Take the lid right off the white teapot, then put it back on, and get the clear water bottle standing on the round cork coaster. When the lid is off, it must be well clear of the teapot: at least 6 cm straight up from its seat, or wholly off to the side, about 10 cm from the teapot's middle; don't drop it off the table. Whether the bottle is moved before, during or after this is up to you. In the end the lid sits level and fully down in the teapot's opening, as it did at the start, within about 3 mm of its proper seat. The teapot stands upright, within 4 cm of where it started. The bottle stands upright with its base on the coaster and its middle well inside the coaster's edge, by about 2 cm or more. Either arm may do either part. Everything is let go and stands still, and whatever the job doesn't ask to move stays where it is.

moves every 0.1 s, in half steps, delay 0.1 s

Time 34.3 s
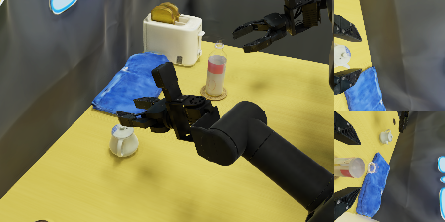C539 R555628496408536481480499598087e692576480 L473636422429536560564500577060e585613330

hold
hold
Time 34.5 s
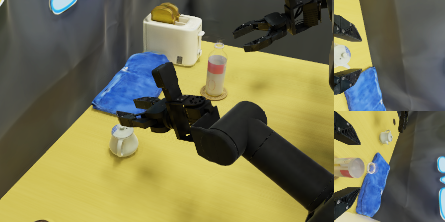C539 R555627496408536481480499598087e692576480 L473636422429536560564500577060e585613330

hold
hold
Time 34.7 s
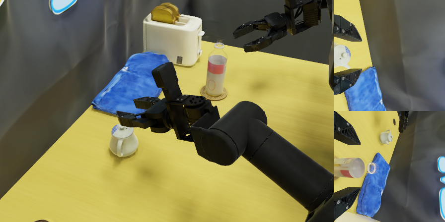C539 R556628496409536481480499598087e692576480 L473636422429536560564500577060e585613330

hold
hold
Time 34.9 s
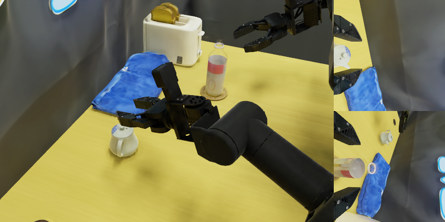C539 R556628496409536481480500598087e692576480 L473636422429536560564500577060e585613330

hold
hold
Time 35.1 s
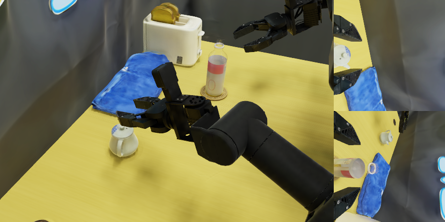C539 R556628496409536481480500598087e692576480 L473636422429536560564500577060e585613330

hold
hold
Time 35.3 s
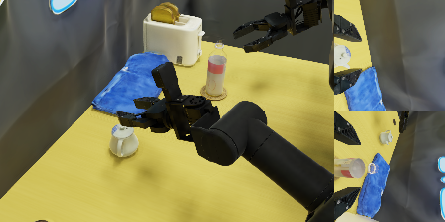C539 R556628496409536481480500598087e692576480 L473636422429536560564500577060e585613330

hold
hold
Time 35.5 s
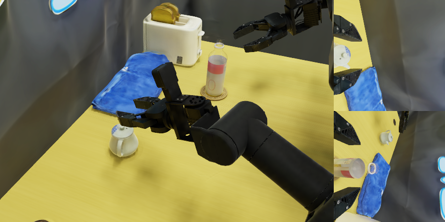C539 R556628496409536481480500598087e692576480 L473636422429536560564500577060e585613330

done
